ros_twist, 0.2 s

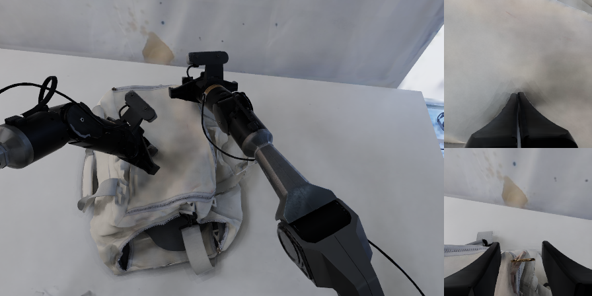R 582 114 147, 74 52 -42, 48 -85 -21, 45. L 383 176 117, 38 -29 -88, -62 -79 -1, 0. Camera 83 -32 640, 53 8 -84, 15 -99 0

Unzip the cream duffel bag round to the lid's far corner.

right_twist: {linear: {x: 0.006, y: 0.004, z: -0.004}, angular: {x: 0.00, y: 0.01, z: 0.01}}
right_gripper: {position: 0.040}
left_twist: {linear: {x: 0.001, y: 0.000, z: 0.002}, angular: {x: 0.00, y: 0.00, z: 0.00}}
left_gripper: {position: 0.000}
